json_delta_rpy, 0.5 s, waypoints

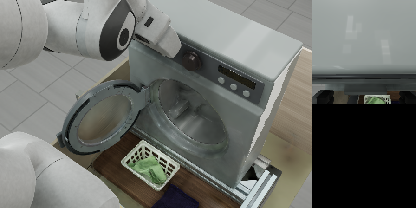R 397 118 430, 44 -1 -90, 0 -100 1, 78. Camera -131 -328 1041, 50 40 -77, 62 -78 0

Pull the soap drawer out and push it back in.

{"arm": {"position": {"x": -0.2, "y": -0.2, "z": 0.1}, "grip": 0.89}}
